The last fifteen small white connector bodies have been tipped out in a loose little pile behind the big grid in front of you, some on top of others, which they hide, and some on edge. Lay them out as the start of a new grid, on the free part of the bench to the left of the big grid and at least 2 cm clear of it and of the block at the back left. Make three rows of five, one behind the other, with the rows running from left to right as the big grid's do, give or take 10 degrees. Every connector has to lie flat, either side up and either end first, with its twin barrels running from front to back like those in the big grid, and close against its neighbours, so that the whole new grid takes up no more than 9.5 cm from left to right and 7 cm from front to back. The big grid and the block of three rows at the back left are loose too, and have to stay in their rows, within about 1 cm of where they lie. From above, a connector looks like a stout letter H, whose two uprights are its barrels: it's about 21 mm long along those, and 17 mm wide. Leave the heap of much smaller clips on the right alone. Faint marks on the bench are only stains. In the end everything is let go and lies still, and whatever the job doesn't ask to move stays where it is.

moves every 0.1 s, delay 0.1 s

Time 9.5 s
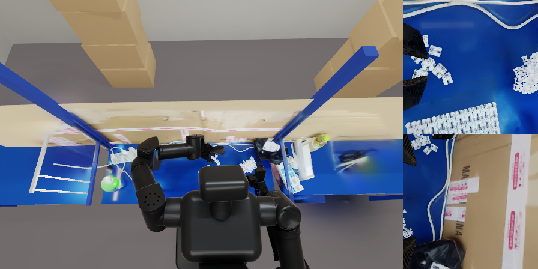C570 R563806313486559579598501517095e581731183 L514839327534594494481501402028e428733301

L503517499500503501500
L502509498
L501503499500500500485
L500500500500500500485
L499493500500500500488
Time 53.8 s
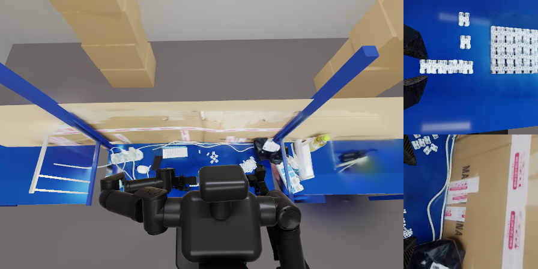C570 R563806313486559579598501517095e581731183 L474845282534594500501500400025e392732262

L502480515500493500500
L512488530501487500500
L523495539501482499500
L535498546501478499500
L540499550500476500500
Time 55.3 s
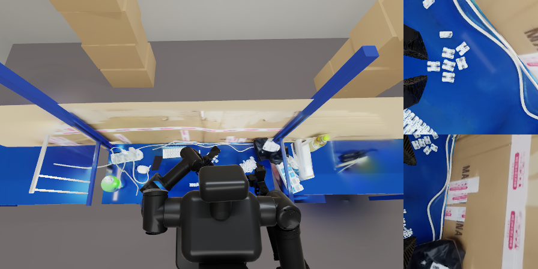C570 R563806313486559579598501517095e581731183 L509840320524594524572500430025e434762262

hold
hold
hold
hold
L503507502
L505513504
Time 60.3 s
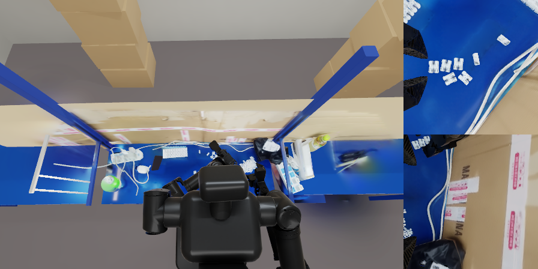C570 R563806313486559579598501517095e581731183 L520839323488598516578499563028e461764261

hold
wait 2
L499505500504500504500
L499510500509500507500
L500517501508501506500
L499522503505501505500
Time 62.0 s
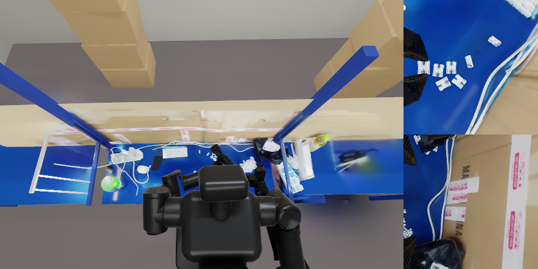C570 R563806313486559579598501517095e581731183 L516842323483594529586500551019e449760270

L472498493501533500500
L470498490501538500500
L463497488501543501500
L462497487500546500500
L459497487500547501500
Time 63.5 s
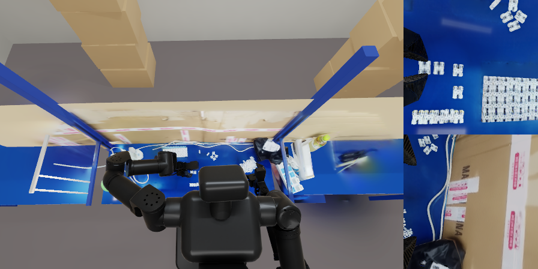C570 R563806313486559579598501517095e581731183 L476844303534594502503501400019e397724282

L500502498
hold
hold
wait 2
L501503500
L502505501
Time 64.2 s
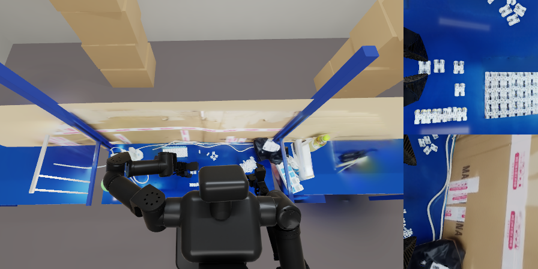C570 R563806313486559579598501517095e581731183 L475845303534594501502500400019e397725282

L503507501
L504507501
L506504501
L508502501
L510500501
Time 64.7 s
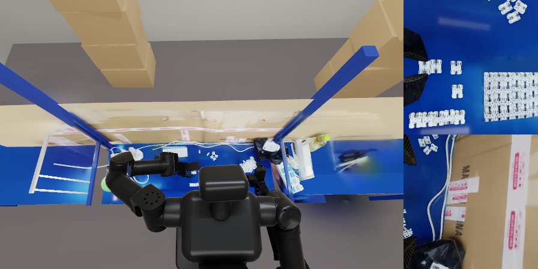C570 R563806313486559579598501517095e581731183 L478847303534594501502500400019e399727283

L510500500
L509500500
L507500500
L503500500499500500514
L501500500500500500505
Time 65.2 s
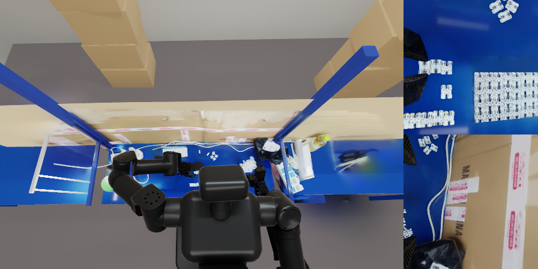C570 R563806313486559579598501517095e581731183 L481847303534594500502500400021e401728284

L499492501
L500484500
L502480514500492498500
L503480527500484497500
L514488547502472496500
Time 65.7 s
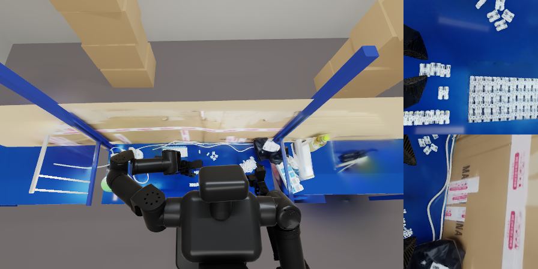C570 R563806313486559579598501517095e581731183 L481841308535594504513499401025e402729284

L527496558502463494500e517529493
L538500554503461493500e527540491
L542501546503460493500
L537502522502470495500
L528502507501478497500
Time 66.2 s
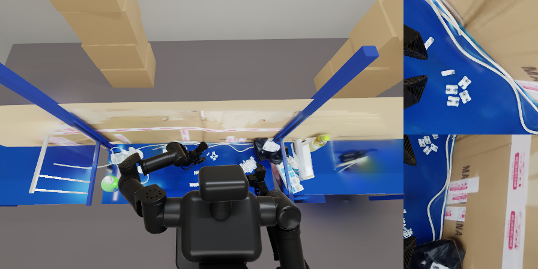C570 R563806313486559579598501517095e581731183 L498839334531589534571501430025e410741281

L515503497500489498500
L506501498500497498500
hold
hold
hold
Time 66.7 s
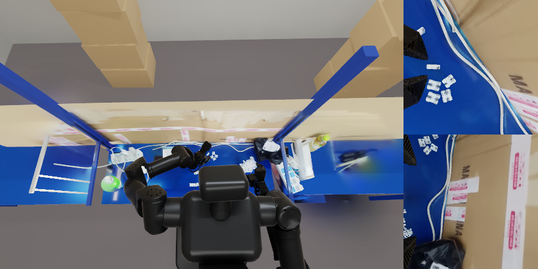C570 R563806313486559579598501517095e581731183 L502840333530588537578500437025e416747278

hold
L500500500500496500504
L501500500499492501500
L504500499499484500500
L505500500499476500500
L506502496497470500500
L507502496497466499500
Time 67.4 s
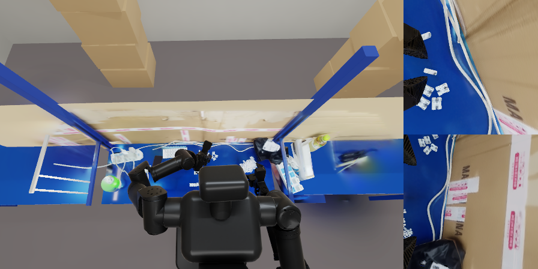C570 R563806313486559579598501517095e581731183 L502839335513589544595501469028e423753272

L508502496497462499500e541529469
L508504495497460499500e550527468
L510504494497460498500
L507504495497460498500
L508502497497463498500
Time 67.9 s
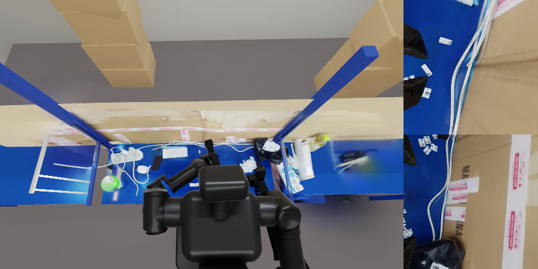C570 R563806313486559579598501517095e581731183 L504839335482590540591500540028e445763262

L507502497497466498500
L504506500498473499500
L502510500498478499500
L497513505500488500500
L495514511502496502500
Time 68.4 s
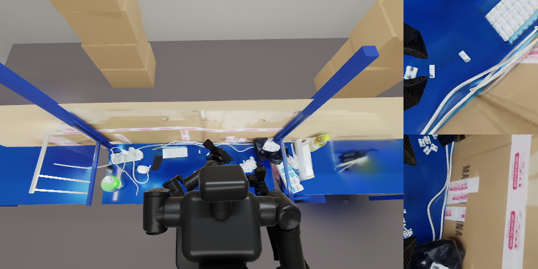C570 R563806313486559579598501517095e581731183 L505843335470592526564499577028e461763265

L496512505e500494516
L497503506
L499500503500501500485
L499500500500500500485
L500491500500500500488
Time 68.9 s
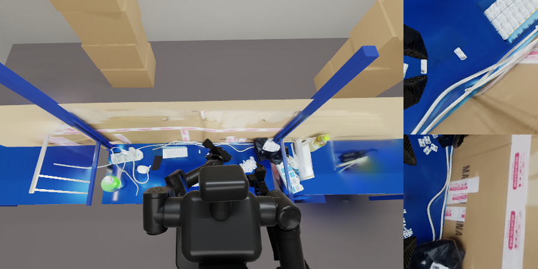C570 R563806313486559579598501517095e581731183 L503846336468591526563500578019e460761270

L502483500500500500494
L501483501501504500494e485498509
L500487500502509501494e483502498
L494492497504517504504
L492500486503522504500
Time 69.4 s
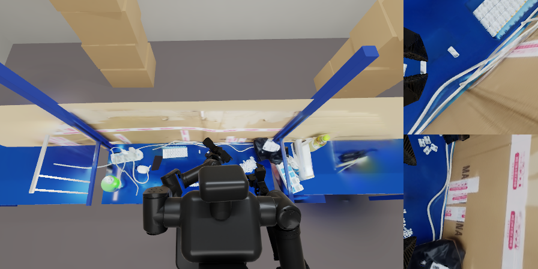C570 R563806313486559579598501517095e581731183 L503839336470590532572499569019e451761269

L487501482506530505500
L487500478508535505500
L485501472509540504500
L484501469510544503500
L479501466512546501500
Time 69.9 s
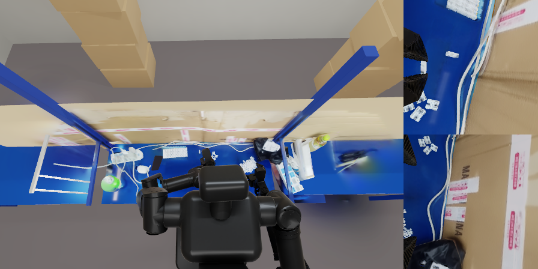C570 R563806313486559579598501517095e581731183 L497840326496580560600499508019e424756263

L479501465512547500500e430461483
L476503462511547498500e439457482
L476503462510547496500
L474504465509545495500
L474504471508542493500
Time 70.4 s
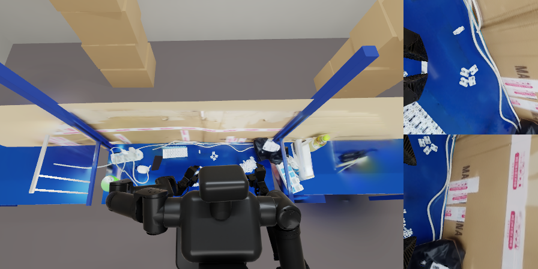C570 R563806313486559579598501517095e581731183 L490839307558563552568498427019e396739258

L477505476507538493500
L479506479506536494500
L484508484504530494500e512514506
L488512489502524494500e520522507
L494512492501516496500
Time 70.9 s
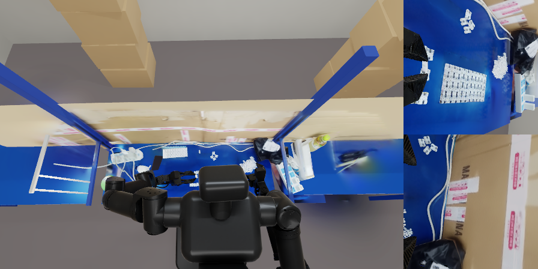C570 R563806313486559579598501517095e581731183 L483840294587548509511499401019e395737260

L496512497501510499500
L499505500500505499500
L500502503
L500500502
hold
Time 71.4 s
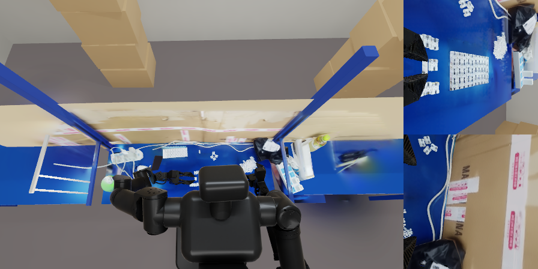C570 R563806313486559579598501517095e581731183 L482843292588547501501499400019e401743262

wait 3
L505503503
L509506503
L509507503
L506508502
L502505500501499500514
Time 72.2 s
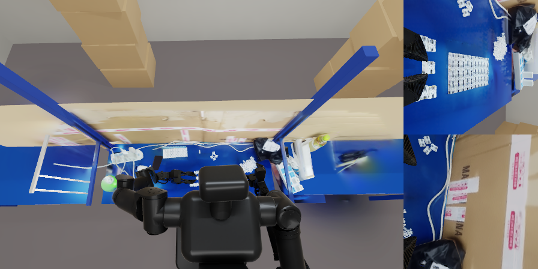C570 R563806313486559579598501517095e581731183 L485846294588547501502500400019e403744263

L500502499500500500505
L499495498
L500488500
L500485505500495502500
L501485508500490504500
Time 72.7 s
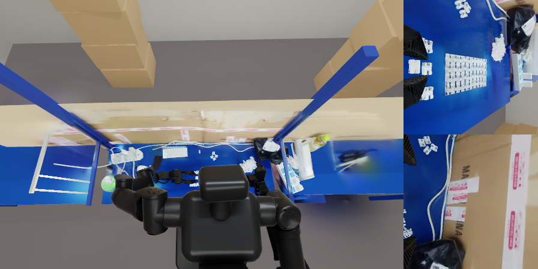C570 R563806313486559579598501517095e581731183 L485843296587548505506500400024e400742262

L503489514499481507500
L504495522498473510500
L508495525495466511500
L510495530493461511500
L513493532490459510500e510515495
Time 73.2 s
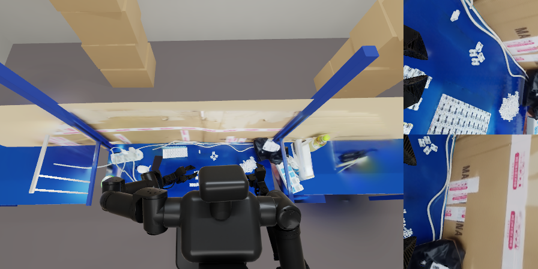C570 R563806313486559579598501517095e581731183 L484841311560566545559501419024e395737259

L514494536488458510500e524529500
L516492538487458507500
L516493539487459504500
L512495536489465502500
L508498533490469502500
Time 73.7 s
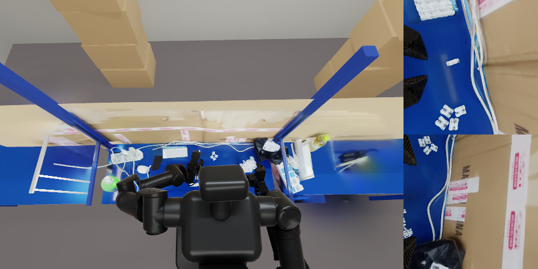C570 R563806313486559579598501517095e581731183 L489839329510584553598499483024e409749262

L503500524492478501500
L505498518495485499500e525512503
L499500509498492500500e513507498
hold
L498503497
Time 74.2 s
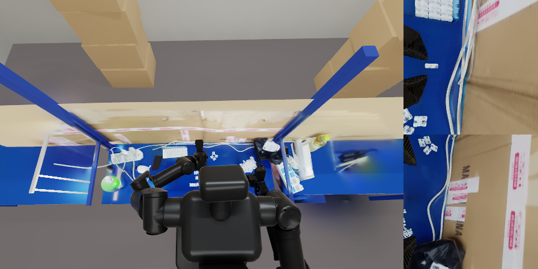C570 R563806313486559579598501517095e581731183 L490839337497588547600499507024e422756265

L499501499
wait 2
L501506503
L502510507500501501500
L503512510
L503513511
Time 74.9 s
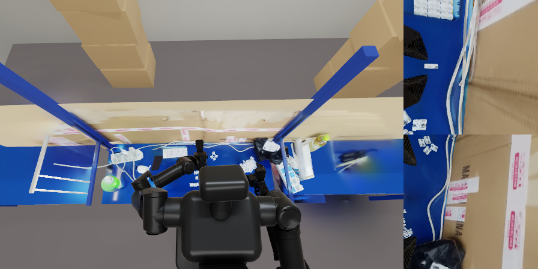C570 R563806313486559579598501517095e581731183 L490843339497588547600500506024e423757265

L502508506
L501503502
L503500501
L504499501
L506498501
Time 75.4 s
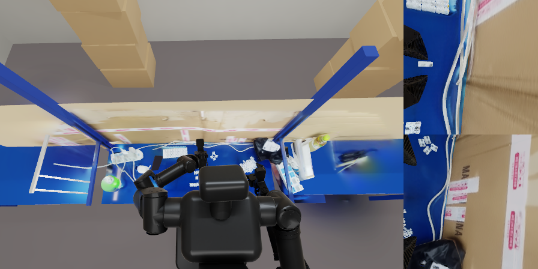C570 R563806313486559579598501517095e581731183 L491845340497588547600500506024e426757267

L507498501
L508498501
L508498501
L506498500
L504498500
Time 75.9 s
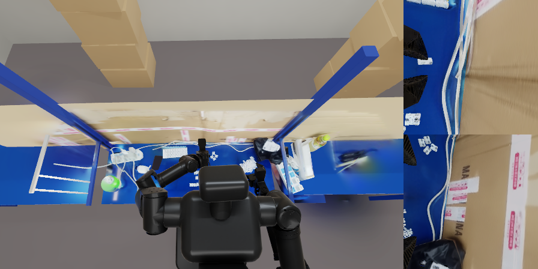C570 R563806313486559579598501517095e581731183 L494845340497588547600500506024e427758267

L500494496
L498490491
L497491489
L497492491
L498495495
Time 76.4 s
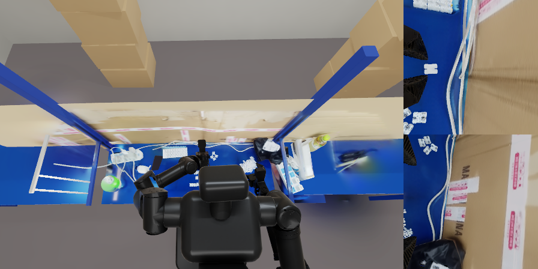C570 R563806313486559579598501517095e581731183 L492841337496588547600501506024e425758266

L500498498
hold
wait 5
L501506504500499499500
L503511508500497499500
L502516510500497500500
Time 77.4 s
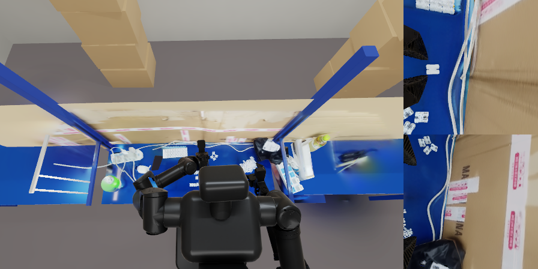C570 R563806313486559579598501517095e581731183 L493843338497588547600500508024e425758266

L502518512500498500500
L499512508
L500505504
L501501502500500500485
L501500501500500500485
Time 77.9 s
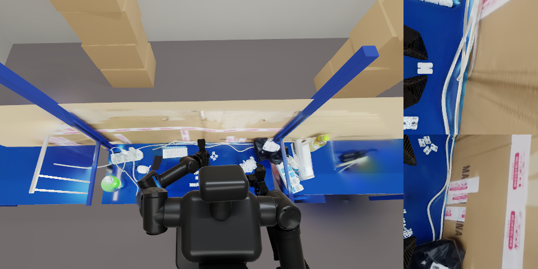C570 R563806313486559579598501517095e581731183 L493848341496589546599499510021e429759267

L501492501500500500489
L501484500500500500495
L499483501501500500495
L497486501501500500495
L488493493500502500504
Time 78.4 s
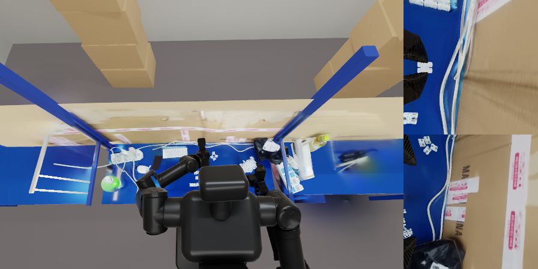C570 R563806313486559579598501517095e581731183 L493842341495588547599500511016e425757265

L479498486
L469502468500503501500
L467501453500503500500
L468504439499504500500e463487455
L472505435499504500500e467485453
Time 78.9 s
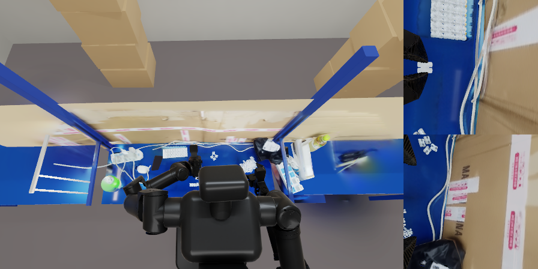C570 R563806313486559579598501517095e581731183 L478841324498587548600500505016e412753255

L480508439498503500500
L488510447
L496507467
L500505481
L501501496
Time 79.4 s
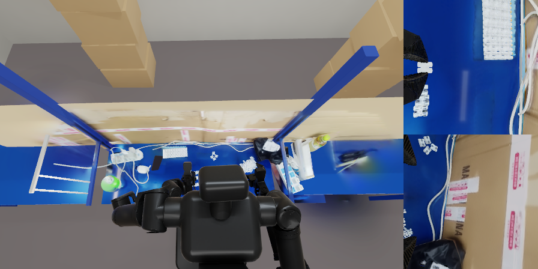C570 R563806313486559579598501517095e581731183 L472844304499588547600500503016e403748242

L501501498
hold
hold
L500503500500502500500
L500506499
L498508500
